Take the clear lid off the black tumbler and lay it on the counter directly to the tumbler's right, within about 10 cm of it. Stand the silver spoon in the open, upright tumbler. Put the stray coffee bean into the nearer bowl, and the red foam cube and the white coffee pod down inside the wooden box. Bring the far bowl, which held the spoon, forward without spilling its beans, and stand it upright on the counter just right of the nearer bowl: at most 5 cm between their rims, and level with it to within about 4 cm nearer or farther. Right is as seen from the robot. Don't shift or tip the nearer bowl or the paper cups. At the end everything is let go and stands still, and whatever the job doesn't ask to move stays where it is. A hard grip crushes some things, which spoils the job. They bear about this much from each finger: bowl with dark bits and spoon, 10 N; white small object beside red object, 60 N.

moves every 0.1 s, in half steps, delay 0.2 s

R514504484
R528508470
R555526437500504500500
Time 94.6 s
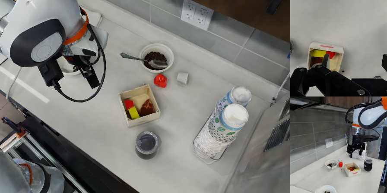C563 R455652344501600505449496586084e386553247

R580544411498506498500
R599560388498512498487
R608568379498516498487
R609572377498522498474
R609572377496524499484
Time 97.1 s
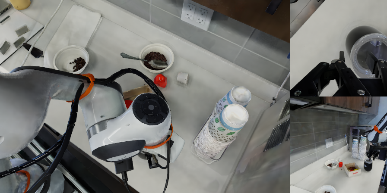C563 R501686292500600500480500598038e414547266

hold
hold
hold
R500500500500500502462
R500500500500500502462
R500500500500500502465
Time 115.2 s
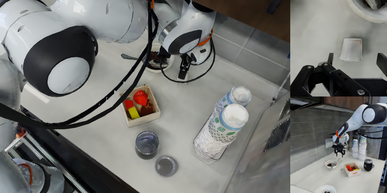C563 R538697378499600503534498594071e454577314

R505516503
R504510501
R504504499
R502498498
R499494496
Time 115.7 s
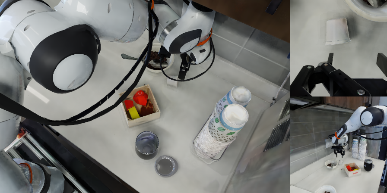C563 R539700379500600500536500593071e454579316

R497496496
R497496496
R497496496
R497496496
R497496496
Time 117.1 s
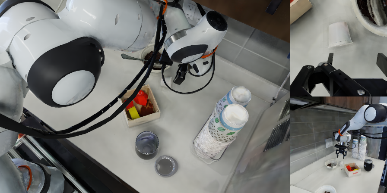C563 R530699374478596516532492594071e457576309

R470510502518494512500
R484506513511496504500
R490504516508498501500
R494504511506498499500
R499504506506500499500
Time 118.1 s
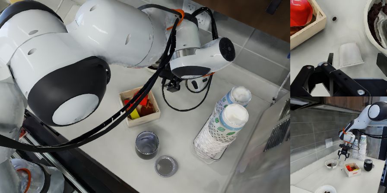C563 R522699371463588529529482594071e460574302

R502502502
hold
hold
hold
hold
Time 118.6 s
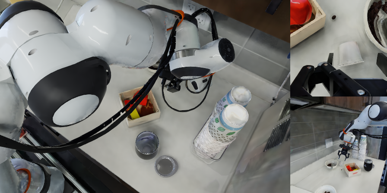C563 R522700371464589529530481594071e461574302

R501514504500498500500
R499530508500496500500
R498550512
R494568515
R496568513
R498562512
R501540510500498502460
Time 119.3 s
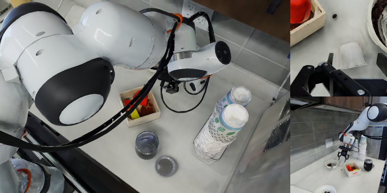C563 R521706372464589529528481594071e462576303

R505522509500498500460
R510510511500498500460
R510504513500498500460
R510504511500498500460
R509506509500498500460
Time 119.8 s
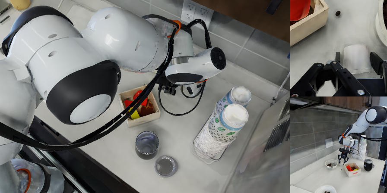C563 R520711372463589528528481594044e464579304

R507506507500498500460
R503506506500498502460
R501504504
R498504500
R496504499
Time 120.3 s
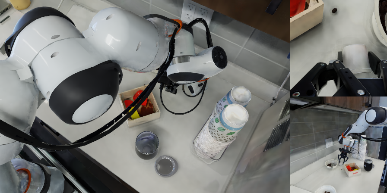C563 R521711373464589529528481594044e464580305

R495506497
R495482495
R495460493
R496422470491506495490
R496386446486514488490
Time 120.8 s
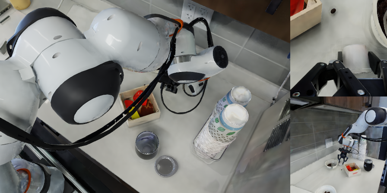C563 R521711374462588529527481594044e463578304

R470372405472534476490
R439370372459550466490
R394398358453564458490
R362426359455570454490
R375452393471554466490
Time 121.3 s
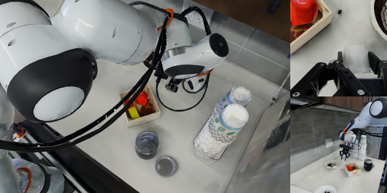C563 R521696362479596518543492590044e451567300

R380478400478548471490
R396496398482548472490
R426514412489538477490
R444526437496526484490
R468534464503514490490
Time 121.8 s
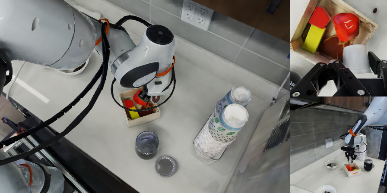C563 R502695344499600501567500574044e433554291

R487540482503508492490
R497542492503506492490
R502544498503506493490
R500530500503506493514
R501514504503504495510
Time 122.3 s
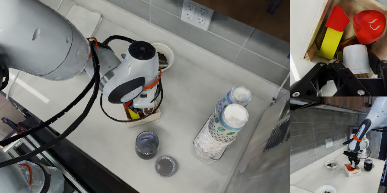C563 R498702339501600500570499571044e433553291

R499498506505504495510
R499488508505504495505
R499486510505504495500
R499486510505504495500
R497486508505504495500
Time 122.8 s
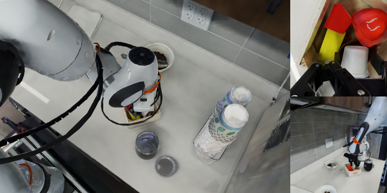C563 R498707338502600500570499571054e435555294

R495488505
R490490501
R490492497
R492496497
R495498497
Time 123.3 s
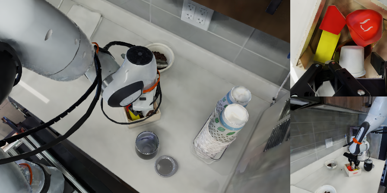C563 R499705340504600502572496570054e435555293

hold
hold
hold
R504502501
R504502501
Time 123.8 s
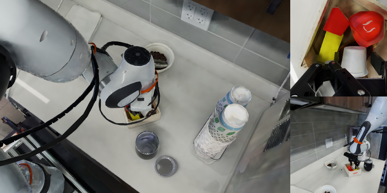C563 R498705339504600502572495570054e433554292

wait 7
R500482500
R498460498
R494428501498486502500
R488398502496472503500
R490394514494446503500
R492404525494426501500
R497432537492412501500
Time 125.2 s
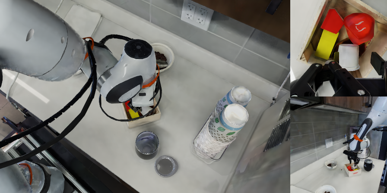C563 R499697342505600503567495574054e431552289

R502456544490406499500
R509480549488404500500
R516494552488402500500
R520510554486402502507
R524522553486402502507
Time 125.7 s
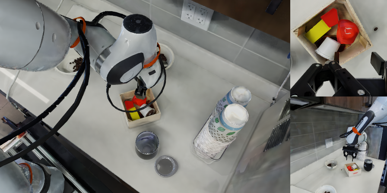C563 R499685352505600504515495599054e427551286

R522534553486402504509
R520540554487402506500
R513548549487402506507
R509554547487402508500
R504566538489402508500
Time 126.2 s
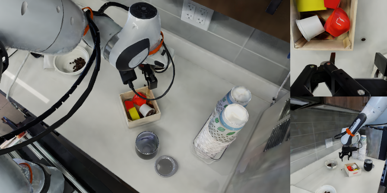C563 R501689362503600502461500592065e432554294

R499574533489402510500
R493586523491408507500
R492596517491412507500
R499588508494436503500
R507578503496460501500
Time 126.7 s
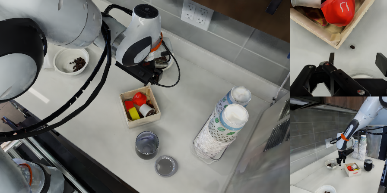C563 R498701370499600498417500555068e439561303

R512562500498478500500
R514550498500486498500
R514530498500490498500
R514516498500492498500
R514506498500492498500
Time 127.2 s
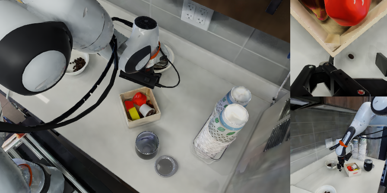C563 R497714371497600496408499539068e445567309

R512502496500492498500
R512502496500492498500
R509504495498492498500
R509504495
R506504497
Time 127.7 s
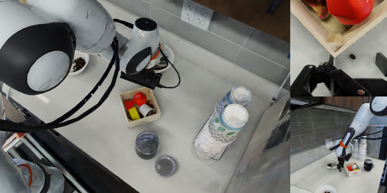C563 R498714371498600496407500537068e446568309

hold
hold
hold
hold
hold
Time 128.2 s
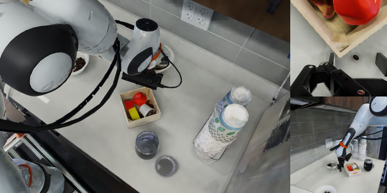C563 R499715371498600496406500535068e447568309

hold
R500498498500502500460
R500498498500502500460
R500498498500502500460
R500498498500502500460
R500498498500502500460
R500500498500502500462
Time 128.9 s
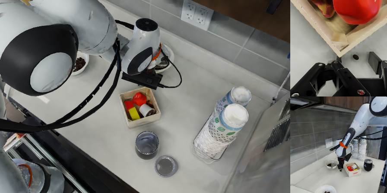C563 R499715371499600496406500535038e447568309

R497502496500502500470
R497504494500502502479
R497504494500502502488
R497504494500502502491
R495504497500500502491
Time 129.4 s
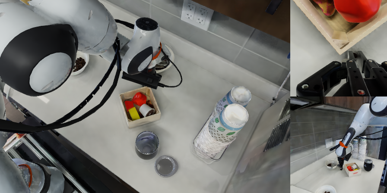C563 R499714371499600496406500535009e447568309

R493504497500500502491
R493504497
R493504497
R493504497
R493504497
R493486497
R493468497
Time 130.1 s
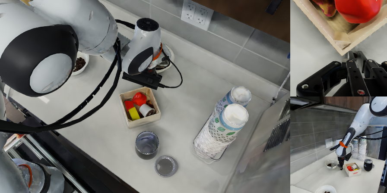C563 R499715371498600496407500536009e447568309

R476452502
R462434506
R422420520502498502491
R387412531504500501491
R354410542
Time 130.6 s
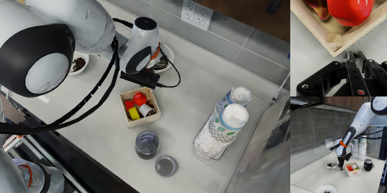C563 R496712371497600496406498535009e445566308

R337412544504502499491
R331416549
R333420549504504497491
R338428550503506495491
R340434552503506495491
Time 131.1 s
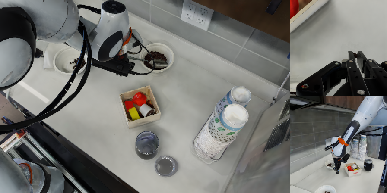C563 R465701382495600499406495533009e432558304

R338448554501506496491
R338460556501504494491
R348490555499504492491
R359514555499504490491
R402544547499504490491
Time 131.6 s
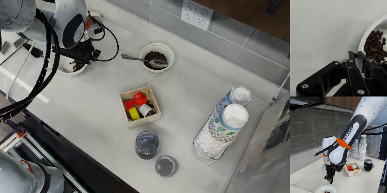C563 R432696391495600500406495533009e422556304

R438568545501504492491
R478572542503504493491
R502566538503504493491
R511538537505504493515
R514512538505504493515
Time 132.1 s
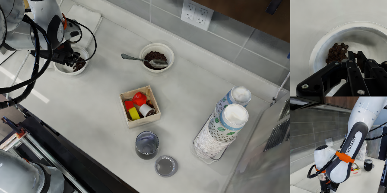C563 R417708393497600497406498534009e419559311

R509494537505502493515
R511492531505502493507
R510492529505502493500
R510490529505502493500
R506492525503502495500
